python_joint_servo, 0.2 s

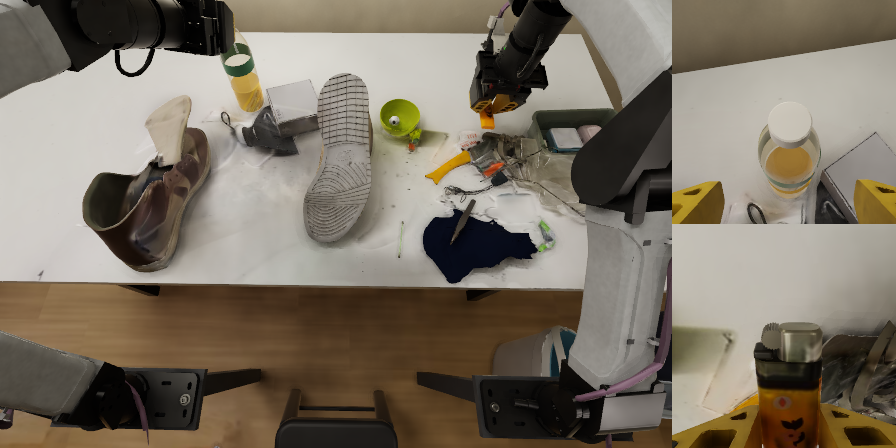R joints 5 144 142 -86 -1 9, 484 -260 87, 3 2 -100, -6 -100 -2, 23. L joints -11 102 85 -19 -1 -1, 509 209 221, 79 -15 -59, -18 -98 1, 58. Camera 57 2 542, 39 1 -92, 2 -100 -1
right.servo_j([0.095, 2.514, 2.478, -1.508, -0.015, 0.153])
right.gripper.move(0.023)
left.servo_j([-0.199, 1.780, 1.480, -0.333, -0.014, -0.016])
left.gripper.move(0.058)

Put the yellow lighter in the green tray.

right.servo_j([0.042, 2.416, 2.409, -1.492, -0.009, 0.378])
right.gripper.move(0.018)
